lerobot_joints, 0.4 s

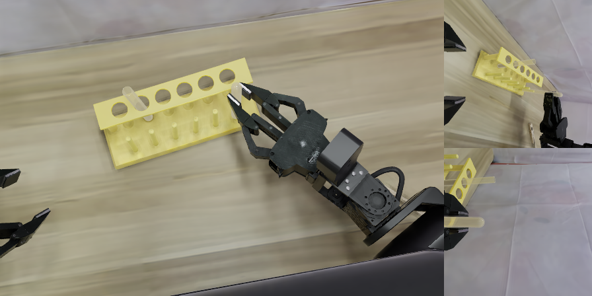R joints 10 -19 34 -73 -9 -32 9, 395 -37 144, 77 64 -5, 64 -77 3, 13. L joints 34 26 13 -110 -2 7 -62, 304 249 152, 41 -71 -57, -87 -50 0, 57. Camera 161 23 941, 21 -3 -98, -15 -99 0
{"right_j1.pos": 9.6, "right_j2.pos": -18.6, "right_j3.pos": 33.7, "right_j4.pos": -73.4, "right_j5.pos": -9.5, "right_j6.pos": -32.5, "right_j7.pos": 9.0, "right_grip.pos": 12, "left_j1.pos": 33.5, "left_j2.pos": 26.0, "left_j3.pos": 13.0, "left_j4.pos": -109.6, "left_j5.pos": -1.9, "left_j6.pos": 7.3, "left_j7.pos": -61.6, "left_grip.pos": 53}

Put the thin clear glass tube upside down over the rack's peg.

{"right_j1.pos": 6.7, "right_j2.pos": -18.5, "right_j3.pos": 37.1, "right_j4.pos": -67.5, "right_j5.pos": -10.9, "right_j6.pos": -36.2, "right_j7.pos": 7.6, "right_grip.pos": 0, "left_j1.pos": 33.5, "left_j2.pos": 26.0, "left_j3.pos": 13.0, "left_j4.pos": -109.6, "left_j5.pos": -1.9, "left_j6.pos": 7.3, "left_j7.pos": -61.6, "left_grip.pos": 54}
